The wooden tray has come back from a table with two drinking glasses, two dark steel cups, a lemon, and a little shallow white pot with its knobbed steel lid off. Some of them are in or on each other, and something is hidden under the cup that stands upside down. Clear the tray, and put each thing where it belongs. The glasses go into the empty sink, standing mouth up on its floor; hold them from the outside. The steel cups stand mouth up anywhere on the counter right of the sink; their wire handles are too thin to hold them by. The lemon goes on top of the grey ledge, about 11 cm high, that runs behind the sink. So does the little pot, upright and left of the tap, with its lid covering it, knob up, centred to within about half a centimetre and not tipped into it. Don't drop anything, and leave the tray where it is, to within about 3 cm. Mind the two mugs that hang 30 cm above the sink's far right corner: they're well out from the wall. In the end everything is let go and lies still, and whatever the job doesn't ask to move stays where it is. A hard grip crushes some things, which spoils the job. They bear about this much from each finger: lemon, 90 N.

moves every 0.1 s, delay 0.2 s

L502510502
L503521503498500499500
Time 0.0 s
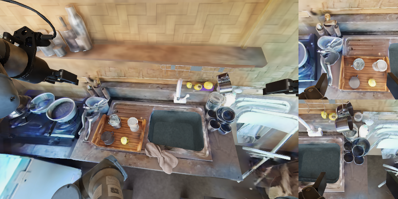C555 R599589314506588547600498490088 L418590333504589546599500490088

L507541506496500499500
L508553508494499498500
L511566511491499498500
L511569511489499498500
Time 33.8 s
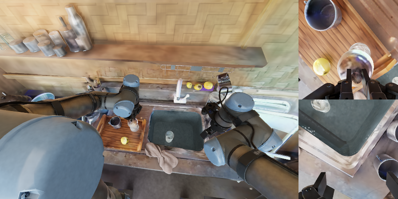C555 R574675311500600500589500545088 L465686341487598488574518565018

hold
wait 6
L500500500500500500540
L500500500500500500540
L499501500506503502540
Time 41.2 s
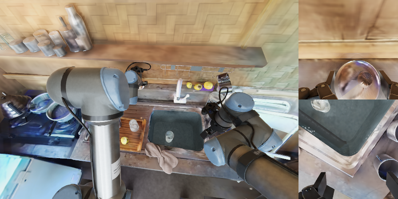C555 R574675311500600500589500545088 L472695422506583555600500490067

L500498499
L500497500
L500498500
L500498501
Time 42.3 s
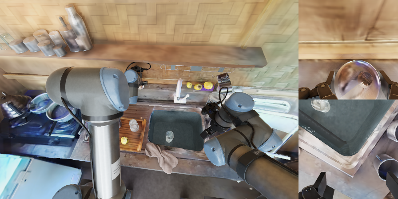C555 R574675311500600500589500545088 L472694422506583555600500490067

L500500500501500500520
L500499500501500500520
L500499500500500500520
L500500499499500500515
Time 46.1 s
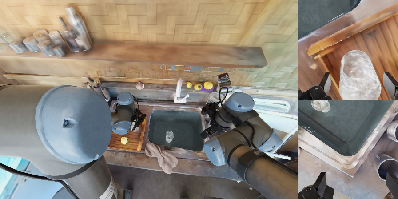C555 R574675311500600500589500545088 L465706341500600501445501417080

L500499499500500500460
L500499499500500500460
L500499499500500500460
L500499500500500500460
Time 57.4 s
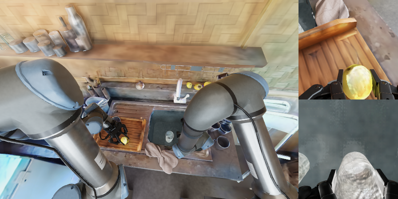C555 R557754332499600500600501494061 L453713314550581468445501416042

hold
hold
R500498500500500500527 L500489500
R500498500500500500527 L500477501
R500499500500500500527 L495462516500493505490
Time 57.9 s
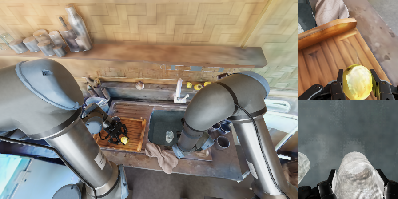C555 R557754332499600500600501494061 L453713314550581468445500416042

R500500500500500500521 L491455530499487510490
R500489500500500500508 L487458550499478516490
R500478500 L485465560499474518490
R495455500501506502500 L485475569500467519490
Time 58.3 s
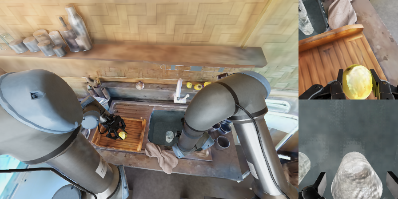C555 R557753333499600500600501494088 L452702319548583471451497413042

R489441501503511503500 L486478570502464519490
R472434502504523507500 L488483570504460517490
R458438504505529510500 L490485569505458514490
R445445504504537514500 L491486569508456510490
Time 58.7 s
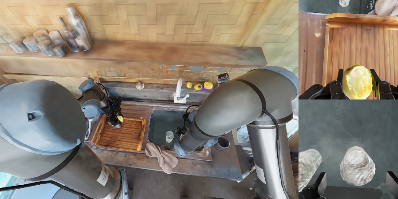C555 R555737333497600502599503485087 L446690346533594490496491401042

R442449505503538515500 L493487568510455507490
R438454505500540517500 L494488568512455503490
R436457505498540519500 L495490569512456500490
R434461505494539521500 L497491571514458495490
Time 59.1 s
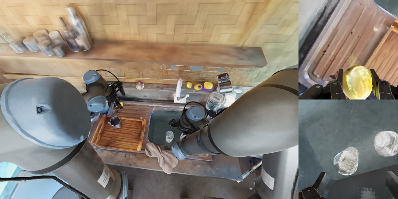C555 R536717334483598511581520444087 L443684371520597515549503413042

R432463505492538522500 L498492572515459493490
R430465506489535521500 L500495573515462489490
R428466506488534521500 L502498574514464488490
R426469507487529519500 L503509569513471488490
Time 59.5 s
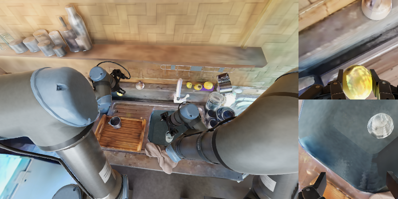C555 R512703336466592517538530412087 L441681397511591540587511452042

R425471507486527519500 L504517564511476489490
R424477506486521515500 L503524544507487493490
R424480507487519514500 L503525529503493496490
R422487507489513510500 L501517510
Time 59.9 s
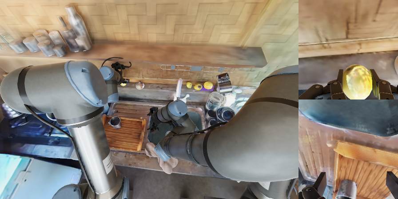C555 R489693338452586518501521402087 L442683419506583556599504484042

R421492508491511509500 L500508505
R426505508494506505500
R432515508496505503500
R452522507498502501500
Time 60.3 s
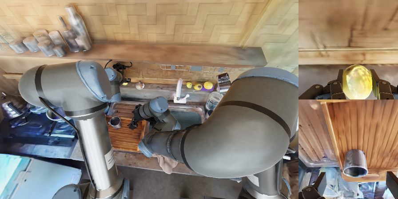C555 R458687342442580516478504403087 L443689426505581558600500490042

R467523505
R487515502
R493507501
hold
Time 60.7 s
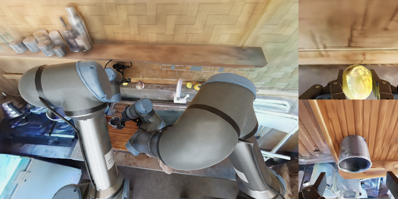C555 R441694344441579516475501403087 L443689426505581558600500490042

hold
R496509500 L500503500
R492516501 L500505500
R487523502499500501500 L500505500
R484524503 L500504500
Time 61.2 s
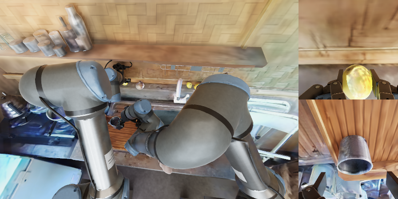C555 R440696344441579516475501403087 L443689426505581558600500490042

R482525503
R481525504
R484522504
R486519503
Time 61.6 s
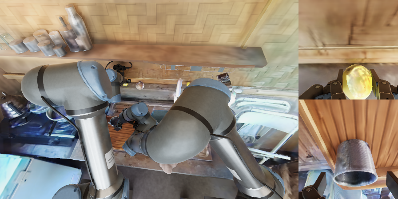C555 R435704346440579515475500403087 L443691426505581558600500490042

R492511501
R496505500
hold
hold
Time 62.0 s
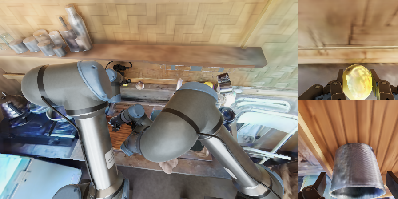C555 R430710347440579515475500403087 L443691426505581558600500491042

R499500500500500500460 L500500500501500500490
R499499500500500500460 L500501500
R500499500500500500460 L500502500
R500500500500500500460 L501503500
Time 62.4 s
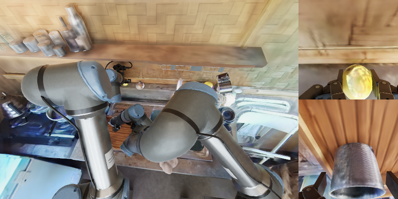C555 R430710347440579515475500403080 L443691426505581559600501491042

R500500500500500500460 L501503500
R500500500500500500460 L501502500
L500501500
L500502500
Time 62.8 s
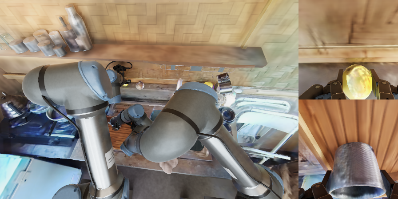C555 R430710347440579515475500403072 L443692426505581559600501491042

L501502500
L501503500
L501502500
L500503500
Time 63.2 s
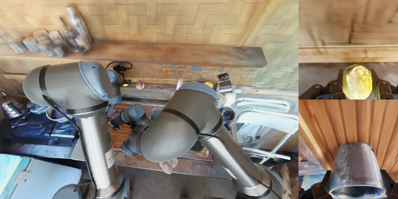C555 R430710347440579515475500403072 L443692426505581559600501491042

L500500500
hold
L500499499
hold
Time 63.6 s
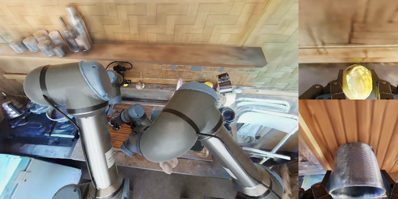C555 R430710347440579515475500403072 L443692426505580559600501491042

L500497499
L500498499
L500498499
hold
hold
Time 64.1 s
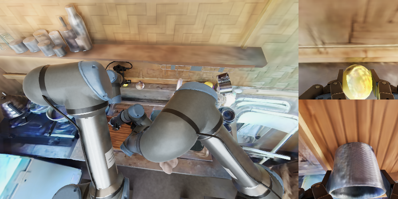C555 R430710347440579515475500403072 L443692426505581559600501491042

L500498500500500500522
L500498500500500500522
L500498500500500500522
L500499500500500500517
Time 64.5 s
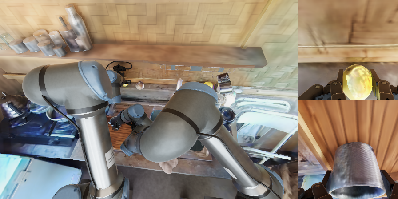C555 R430710347440579515475500403072 L443692426505581559600501491044

L500489497500500500505
L500480494
R500488500 L497466479
R500477500 L495461466
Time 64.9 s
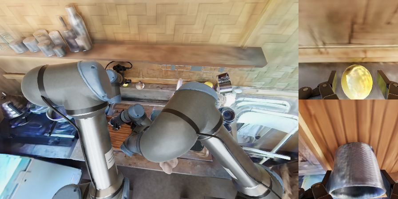C555 R430710347440579515475500403072 L443690425505581559600501491064

R512457496500500499490 L492463451
R523446493501500497490 L491469445
R543446486501500496490 L492479453
R555453483501500495490 L494483466
